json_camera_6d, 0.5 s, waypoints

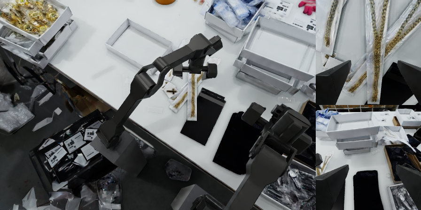R 373 42 731, 49 -37 79, 79 56 -23, 86. L 157 -123 1059, 0 39 92, 100 6 -3, 86. Camera 1001, -3 -36 -93
{"right": {"position": [0.373, 0.042, 0.731], "rotation": [0.356, -0.741, -0.570, 0.795, 0.561, -0.232], "gripper": 0.086}, "left": {"position": [0.157, -0.123, 1.059], "rotation": [0.067, -0.921, 0.385, 0.998, 0.061, -0.026], "gripper": 0.086}}

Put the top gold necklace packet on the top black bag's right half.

{"right": {"position": [0.373, 0.042, 0.731], "rotation": [0.356, -0.741, -0.570, 0.795, 0.561, -0.232], "gripper": 0.086}, "left": {"position": [0.162, -0.115, 1.092], "rotation": [0.066, -0.921, 0.383, 0.998, 0.060, -0.027], "gripper": 0.053}}
